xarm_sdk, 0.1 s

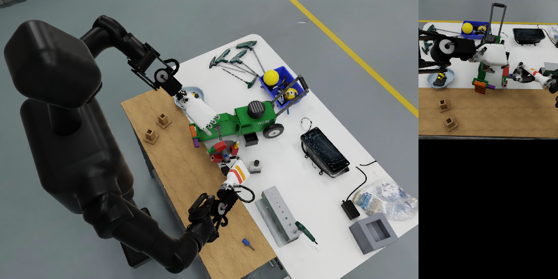R 440 -92 102, 5 95 -30, 100 -4 5, 24, tips -40 128 184, -44 174 203, -47 126 145, -65 132 133, -87 137 128. L 398 4 219, 6 -17 -98, 19 -97 18, 35, tips 36 104 196, 38 173 208, 41 119 149, 61 124 139, 84 127 136. Camera 92 -569 1270, 24 44 -86, 87 -49 0
right.set_servo_cartesian([440.2, -91.5, 101.8, 169.6, -72.4, 97.8])
right.set_gripper_position(209)
right.move_thumb(-40.4, 127.9, 184.4)
right.move_index(-43.8, 174.0, 202.6)
right.move_middle(-46.5, 125.7, 144.9)
right.move_ring(-65.0, 131.6, 132.8)
right.move_little(-87.4, 136.9, 128.4)
left.set_servo_cartesian([397.6, 4.3, 218.5, 169.9, -1.4, 11.2])
left.set_gripper_position(298)
left.move_thumb(35.8, 103.7, 196.5)
left.move_index(38.4, 173.2, 208.2)
left.move_middle(41.2, 119.0, 149.1)
left.move_ring(61.3, 123.9, 139.3)
left.move_little(84.2, 126.7, 136.2)

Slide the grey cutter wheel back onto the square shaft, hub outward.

right.set_servo_cartesian([445.1, -79.4, 95.6, 173.4, -77.5, 91.4])
right.set_gripper_position(0)
right.move_index(-43.9, 173.9, 202.6)
left.set_servo_cartesian([397.5, 4.2, 218.4, 169.9, -1.4, 11.3])
left.set_gripper_position(347)
left.move_thumb(35.8, 103.9, 196.5)
left.move_index(38.4, 173.0, 208.2)
left.move_ring(61.3, 123.9, 139.2)
